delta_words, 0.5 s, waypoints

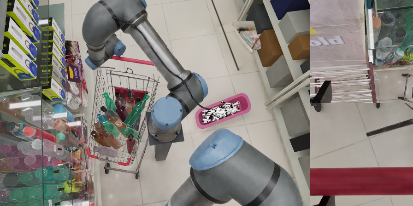R -277 1255 810, 3 99 11, -99 1 17, 87. L -250 578 -340, -48 88 -6, -10 2 99, 88. Camera 1015, 0 94 35, 100 0 0

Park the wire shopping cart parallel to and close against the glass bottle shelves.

R left 25 up 2 near 25 tipnear 1 ccw 2 open 1
